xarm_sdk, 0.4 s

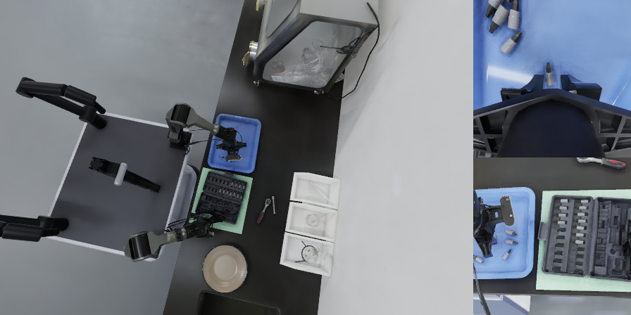R 267 -75 30, 3 35 -94, 100 5 5, 0. L 309 293 30, 4 0 -100, 96 27 3, 21. Camera 400 -88 1337, -4 25 -97, 98 20 1
right.set_servo_cartesian([267.1, -74.7, 30.1, 176.7, -20.4, 94.1])
right.set_gripper_position(0)
left.set_servo_cartesian([309.3, 293.3, 30.2, 178.0, 0.4, 105.5])
left.set_gripper_position(208)

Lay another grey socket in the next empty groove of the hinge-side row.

right.set_servo_cartesian([264.4, -76.2, 19.2, 178.0, -19.6, 93.4])
left.set_servo_cartesian([304.1, 293.6, 12.1, 181.1, -0.6, 105.5])
left.set_gripper_position(211)
